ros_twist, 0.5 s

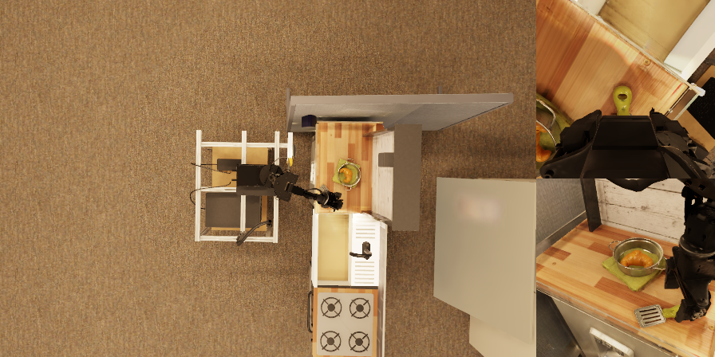R 249 -97 54, -2 1 -100, -82 -57 1, 48. Camera 20 47 2026, -2 -3 -100, 100 2 -2

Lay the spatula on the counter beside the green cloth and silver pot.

twist: {linear: {x: 0.002, y: -0.001, z: 0.051}, angular: {x: -0.01, y: 0.00, z: 0.00}}
gripper: {position: 0.049}
